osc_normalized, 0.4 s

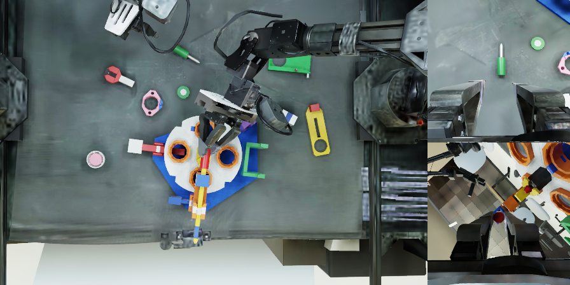R -119 -25 161, -88 40 -25, -8 -66 -75, 16. L 143 74 108, -24 -45 -86, -87 50 -2, 33. Camera -122 0 852, 3 -6 -100, 0 -100 6

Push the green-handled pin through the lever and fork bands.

[0.000, 0.000, 0.000, 0.000, 0.000, 0.000, 1.00, -0.034, -0.054, -0.165, 0.008, 0.000, 0.004, -0.07]
